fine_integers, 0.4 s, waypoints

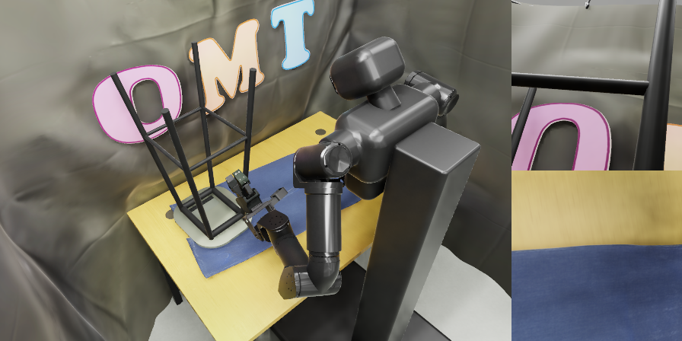R 215 12 77, 10 41 -91, 98 -21 1, 44. L 337 297 369, 73 8 67, 68 -1 -74, 74. Camera -491 762 1208, 62 -42 -66, -61 -79 -7
21453,1244,7653,-22048,-17870,-4981,4429,33750,29689,36922,-7053,5839,-14523,7394

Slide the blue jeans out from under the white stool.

21211,2353,7239,-21629,-18341,-4580,4326,34169,30184,37637,-6271,5902,-14252,7258
